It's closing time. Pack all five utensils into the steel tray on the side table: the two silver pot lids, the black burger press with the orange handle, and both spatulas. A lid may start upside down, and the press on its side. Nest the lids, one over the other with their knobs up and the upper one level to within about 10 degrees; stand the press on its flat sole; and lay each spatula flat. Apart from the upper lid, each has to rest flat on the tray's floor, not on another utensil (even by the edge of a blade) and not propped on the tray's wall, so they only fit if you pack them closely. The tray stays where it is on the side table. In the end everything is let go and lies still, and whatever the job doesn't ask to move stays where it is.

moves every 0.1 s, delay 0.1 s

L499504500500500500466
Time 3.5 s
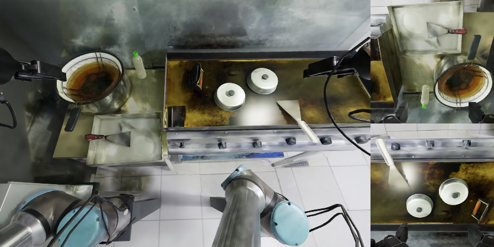C566 R592586325500588548400501498088 L408586322499587549400500498087

L498507500500500500466
L495520501500500500466
L492531501
L487551502500499500475
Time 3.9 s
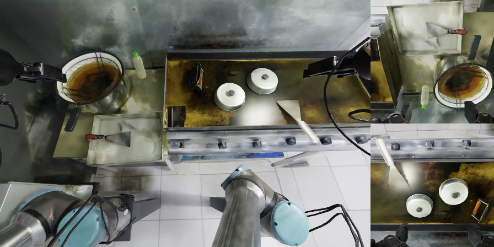C566 R592586325500588548400501498088 L407588323499587549400500498071

L483567502500498500489
L479584503499492499500
L476596503499486498500
L474604503498475497500
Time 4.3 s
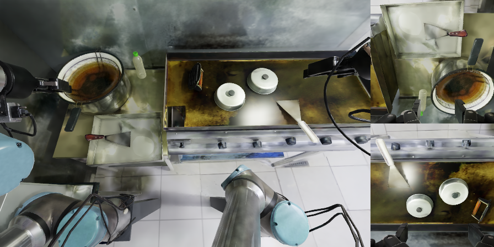C566 R592586325500588548400501498088 L404602323498587549400500495053

L472610503497465496500
L471612502496455495500
L471613501495448494500
L472613501495444494500
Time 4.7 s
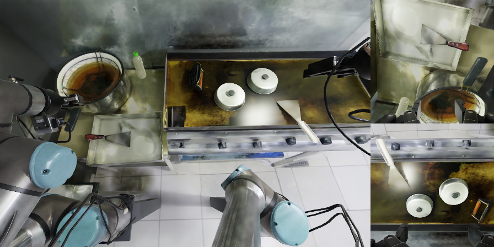C566 R592586325500588548400501498088 L397628324488589544405503469053

L472613500495442494500
L472613500495441494500
L473613500495440494500
L472613499495440494500
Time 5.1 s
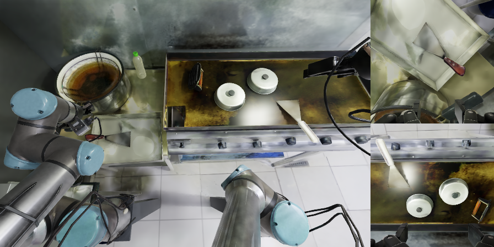C566 R592586325500588548400501498088 L391656325475592531430505429053

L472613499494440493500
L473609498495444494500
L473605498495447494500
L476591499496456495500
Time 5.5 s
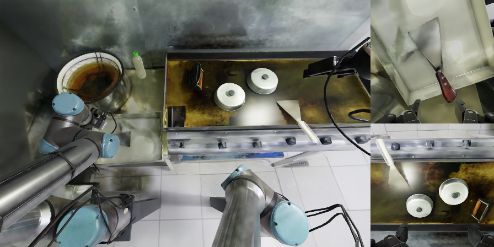C566 R592586325500588548400501498088 L384682325469594512473504404053

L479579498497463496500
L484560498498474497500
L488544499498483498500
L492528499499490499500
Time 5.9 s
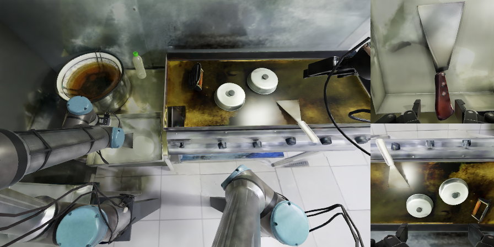C566 R592586325500588548400501498088 L379702325471596500505501400053

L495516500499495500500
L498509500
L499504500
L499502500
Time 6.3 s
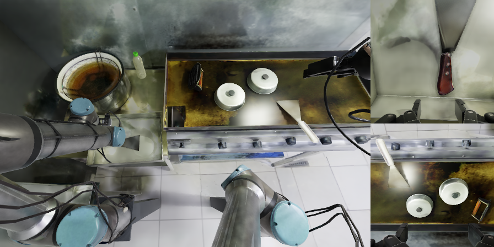C566 R592586325500588548400501498088 L378707324471596497511500401053

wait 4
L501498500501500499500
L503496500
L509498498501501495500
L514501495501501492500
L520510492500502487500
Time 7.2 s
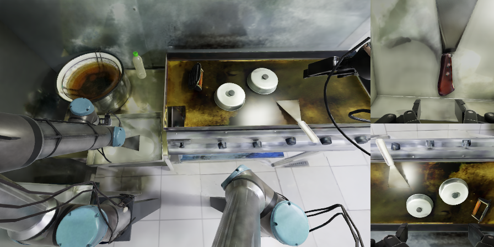C566 R592586325500588548400501498088 L378707324472596498511501401053

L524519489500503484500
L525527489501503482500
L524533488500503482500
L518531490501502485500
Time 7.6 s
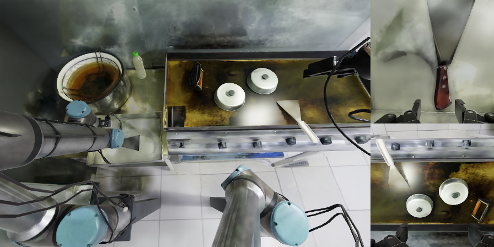C566 R592586325500588548400501498088 L383711323484599499509500400053

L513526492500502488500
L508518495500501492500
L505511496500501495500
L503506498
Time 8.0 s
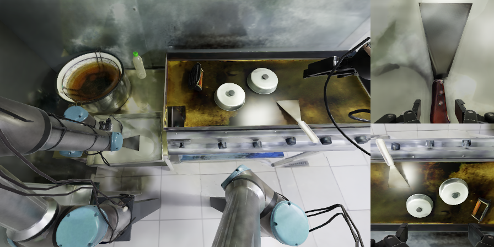C566 R592586325500588548400501498088 L387718321494600499508500400053

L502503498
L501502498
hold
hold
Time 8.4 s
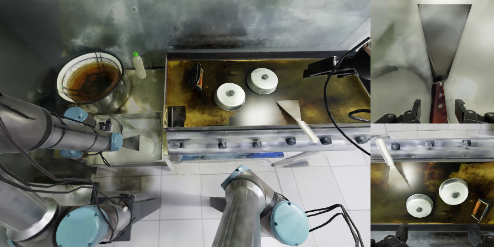C566 R592586325500588548400501498088 L387719321496600500508500400053

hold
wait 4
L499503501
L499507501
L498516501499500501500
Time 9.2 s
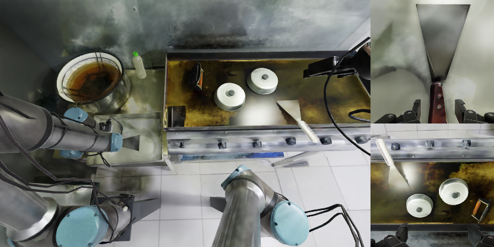C566 R592586325500588548400501498088 L387719320496600499507500400053

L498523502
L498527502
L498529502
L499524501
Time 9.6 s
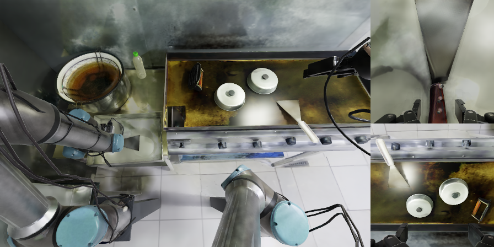C566 R592586325500588548400501498088 L387724320496600499507499400053

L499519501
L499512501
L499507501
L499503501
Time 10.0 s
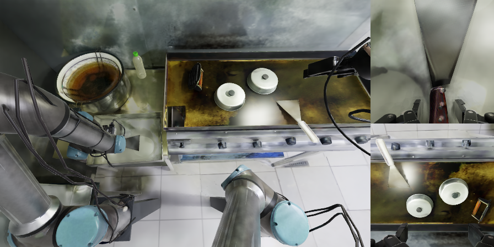C566 R592586325500588548400501498088 L387729320496600498507499400053

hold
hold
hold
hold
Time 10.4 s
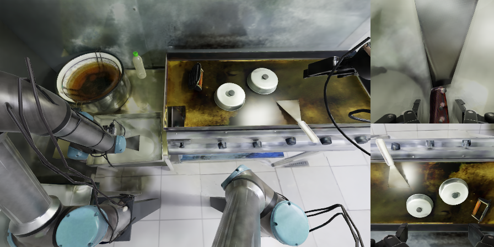C566 R592586325500588548400501498088 L387729320496600498507499400053

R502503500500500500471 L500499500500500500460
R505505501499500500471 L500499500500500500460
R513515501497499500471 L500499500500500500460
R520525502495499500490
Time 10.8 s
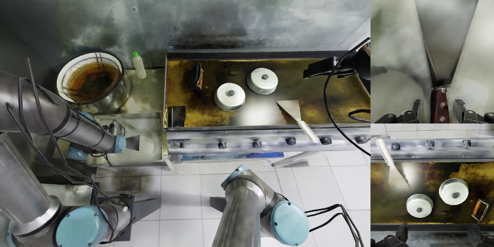C566 R592586325500588548400501498081 L387729321496600499507499400049

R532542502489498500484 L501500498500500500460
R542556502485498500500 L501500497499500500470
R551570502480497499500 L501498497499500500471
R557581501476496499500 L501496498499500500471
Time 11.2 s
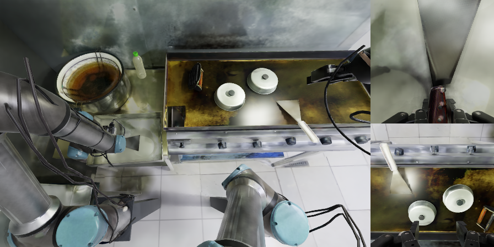C566 R599595326499591541400501497059 L387729321495600499507500400030

R561588501473496499500 L502488499499499500471
R564592501472495499500 L504480502
R566593502471495499500 L511471509
R567593503470495500500 L518464515501499500490
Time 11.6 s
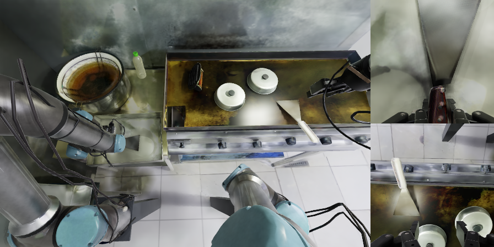C566 R614615327499598521400501494059 L387727321495600498508499400030

R567592503470495500500 L531459526501498500490
R567591503470495499500 L541456536
R561590500472495499500 L551454544501497499490
R555589498474495499500 L558454550501497499490
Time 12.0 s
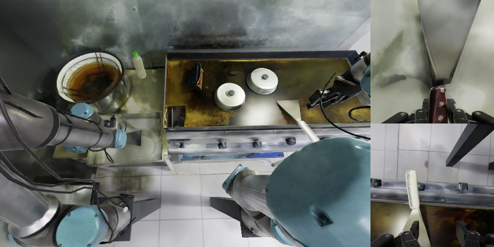C566 R630637327500600496401499490059 L393718326495600499509499400030

R543580495479496499500 L559458550501497499490
R532571493482496500500 L558463549501497499490
R521554493488497500500 L549475541
R513540494492498500500 L541485534
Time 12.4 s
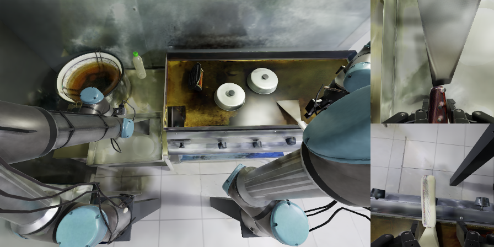C566 R641657327501597477401498487059 L406708338496600499512500401030

R507526496495499500500 L529494524
R504516497 L520501516
R502509498 L513504509
R501505499 L508504505
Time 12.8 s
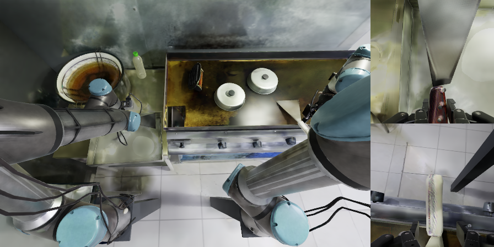C566 R644664326501596472401497486059 L414705345496600500513500401030

R500503499 L505503503
L503502502
L502501501
hold
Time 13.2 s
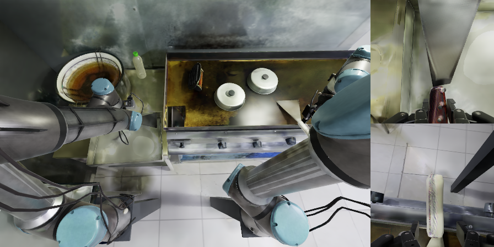C566 R644665325501596472401497486059 L415706346496600500513500401030

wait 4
R501503499 L499503500500499499490
R501506498 L499507500
R502515496501500500500 L498517500501498499490
R503523494 L497527500501497499490
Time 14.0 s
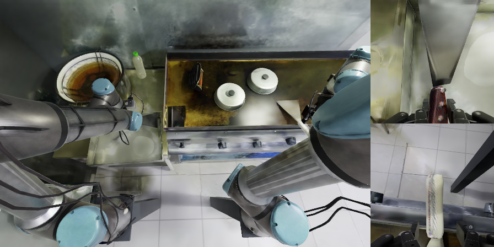C566 R644666325501596472401497486059 L416707346497600500513500401030

R503527493 L497537499
R502529492 L497545499
R502524493 L498547499
R501518495 L498546499
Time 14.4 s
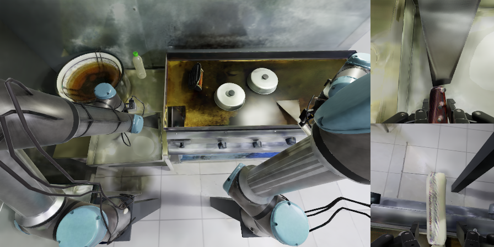C566 R644672324501596472401497486059 L415714347498600501515501401030

R501512496 L499539498
R501507498 L499532498
R501504499 L499523499
L499517499
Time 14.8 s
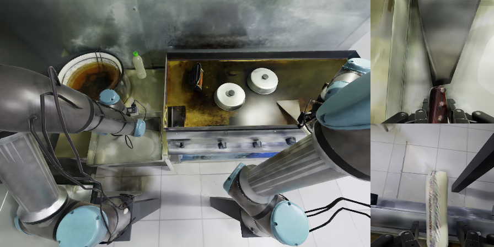C566 R644675323501596472401497486059 L415724346498600501515501401030

L499510500
L499506500
L499503500
hold
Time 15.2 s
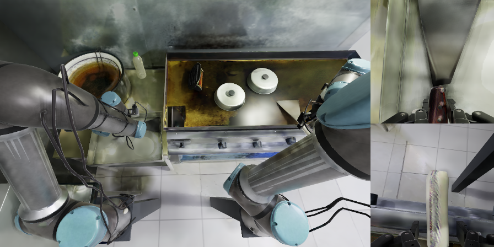C566 R645675323501596472401497486059 L415727346498600501515501401030

hold
hold
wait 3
R499499500501499500460 L500500500500500500514
R499499500501499500460 L500500500500500500511
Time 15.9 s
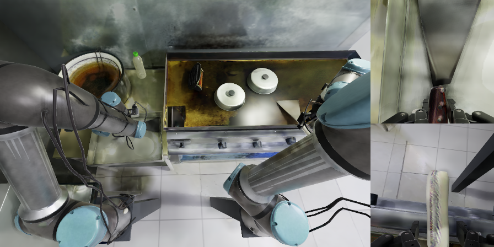C566 R645675323501596472401497485059 L415728346498600501516501401030

R500499500501499500460 L500500500500500500511
L500500500500500500511
R500499500500500499460 L500496500500500500510
R500499500500500499467 L500493500
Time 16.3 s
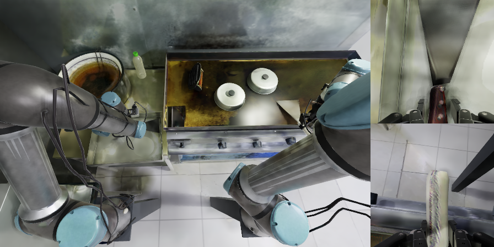C566 R644675323501596473401497485034 L415728346498600501516501401041

R500497500500500500467 L499482500
R500494500500500500467 L497470500
R498486501 L489453500
R496478502 L482440500
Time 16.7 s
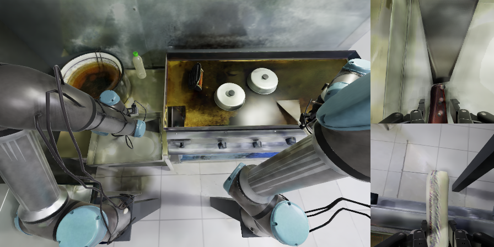C566 R644675322502596473401497485034 L414724346498600501516501401040

R486468506 L470427500
R475462510 L460418500
R455461516 L451412501
R437461521501501500490 L444409501
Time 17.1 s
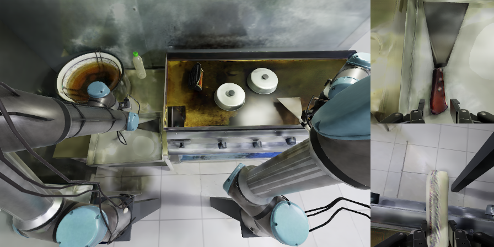C566 R642668324502596473401497484034 L408708347498600500516501401040

R419466526502501500490 L440407500
R406470529 L438407500
R397475531503500500490 L438406500
R392479532 L439405500
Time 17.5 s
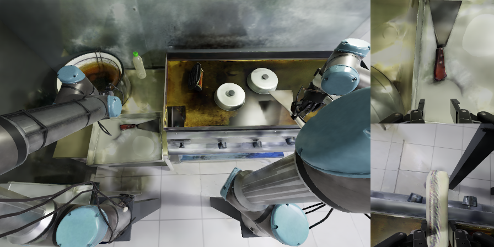C566 R624660329502597474401498485034 L394686347498600500516501401040

R389482532503500500490 L440404500
R387484532 L441404499
R386486530503500501490 L441404499
R385487528 L441404499
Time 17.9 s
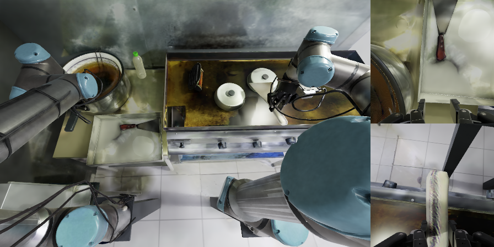C566 R597655337502597477401498485033 L379664347498600500516501401040

R383489524503500501490 L441404499
R382491520 L441405499
R382493514 L443409499
R381495509502500500490 L445413499
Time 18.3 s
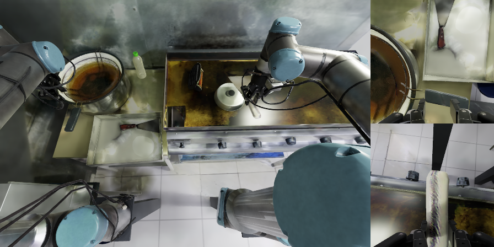C566 R570652343501598479401498485033 L365641347498600500516501401040

R381497503 L452425499
R381499497502501500490 L459436499
R381501490502501500490 L469453499
R382503485503501500490 L477466500
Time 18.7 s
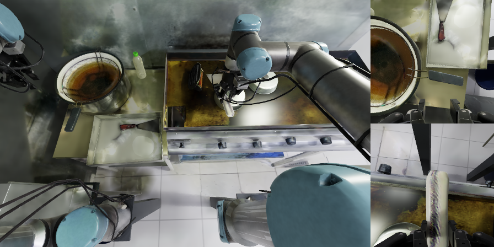C566 R541651344501598481401498485033 L353622347498600501516501401040

R383505478 L486479500
R384507473503500500490 L492488500
R386510466 L496494500
R387512462502500500490 L498497500
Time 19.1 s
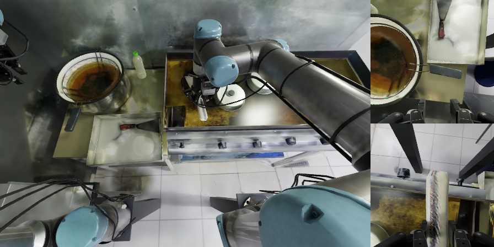C566 R513652339501599484401499485033 L349616347498600501516501401040

R388514458502500500490
R389516457502500501490
R389519457502500501490
R389522458502500501490
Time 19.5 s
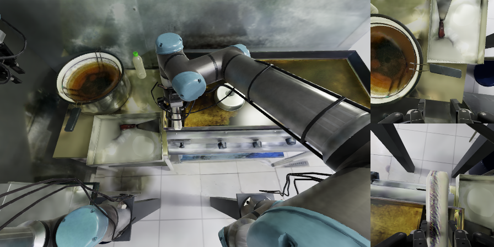C566 R486655329501599486401499485033 L348615347498600501516501401040

R389525460502500500490
R389528463503500500490
R389532467
R389536470
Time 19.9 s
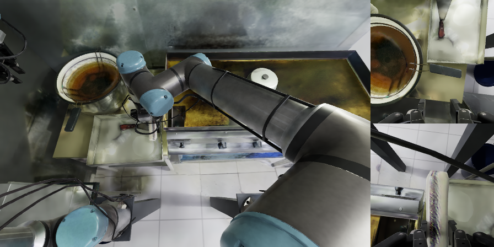C566 R460660320500599488401499485033 L348615347498600501516501401040

R390541475502500500490
R390545479502500500490
R392549485503500500490
R393553489
